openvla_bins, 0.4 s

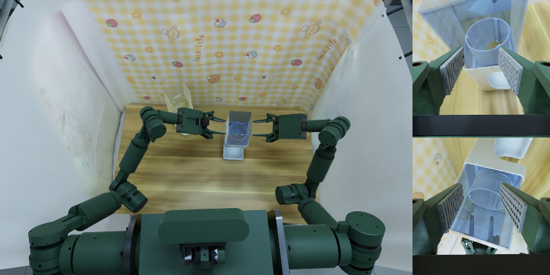R 214 -38 1127, -66 1 75, -4 100 -5, 47. L 66 -44 1133, 78 10 62, -4 99 -12, 44. Camera 1302, 0 -35 -94

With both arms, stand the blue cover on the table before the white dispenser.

125 128 128 128 128 128 144 131 128 128 128 128 128 134
